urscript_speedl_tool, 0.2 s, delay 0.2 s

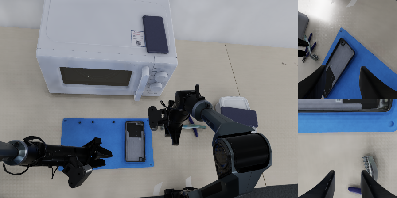R 240 805 272, 1 99 -10, -2 10 99, 31. L 19 782 154, 86 51 8, -43 79 -45, 41. Camera 867, 19 88 43, 98 -21 0

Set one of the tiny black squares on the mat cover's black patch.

speedl(in_tool([0.137, -0.044, -0.009, -0.06, -0.02, 0.07]), a=5) # right
rq_move(176) # right
speedl(in_tool([0.007, -0.001, -0.003, 0.03, 0.01, -0.04]), a=5) # left
rq_move(147) # left
